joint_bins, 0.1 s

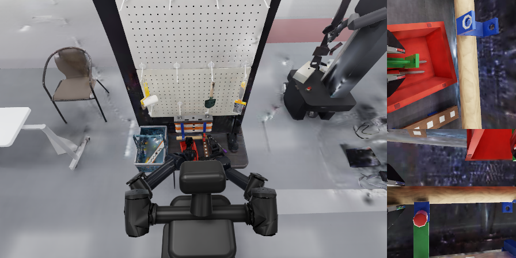R joints -31 -16 66 -53 39 18 -33, 602 -85 127, 95 30 -1, 1 0 100, 24. L joints -30 18 -56 -79 68 29 52, 524 62 73, 66 1 -75, -2 -100 -4, 27. Camera -156 18 1342, 57 1 -82, 0 -100 -1

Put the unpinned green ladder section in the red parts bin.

128 128 128 128 128 128 128 0 129 135 132 114 134 131 133 68
